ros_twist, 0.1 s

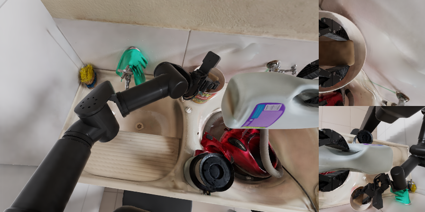R 392 -299 458, -14 48 -87, 99 7 -12, 54. L 636 -180 137, 61 -50 -62, -60 -80 5, 63. Camera 174 13 757, 41 6 -91, 14 -99 0

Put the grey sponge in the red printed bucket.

right_twist: {linear: {x: 0.000, y: 0.000, z: 0.000}, angular: {x: 0.00, y: 0.00, z: 0.00}}
right_gripper: {position: 0.015}
left_twist: {linear: {x: 0.000, y: 0.000, z: 0.009}, angular: {x: 0.00, y: 0.00, z: 0.00}}
left_gripper: {position: 0.078}
